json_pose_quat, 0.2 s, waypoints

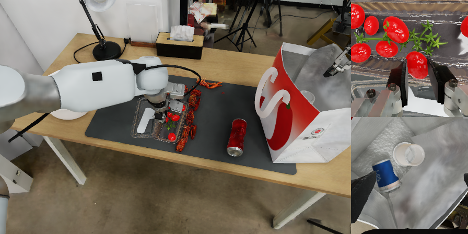R 702 -359 337, 33 4 -94, 81 -52 26, 98. L 632 123 39, 22 -4 -98, -98 -6 -21, 22. Camera 136 -28 753, 58 12 -80, 20 -98 0
{"right": {"position": [0.702, -0.359, 0.337], "rotation": [0.065, 0.857, 0.487, 0.154], "gripper": 0.098}, "left": {"position": [0.632, 0.123, 0.039], "rotation": [0.060, -0.721, 0.684, -0.093], "gripper": 0.022}}

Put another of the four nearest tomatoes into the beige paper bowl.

{"right": {"rotation": [0.065, 0.858, 0.486, 0.154]}, "left": {"position": [0.629, 0.123, 0.078], "rotation": [0.059, -0.722, 0.682, -0.095], "gripper": 0.020}}
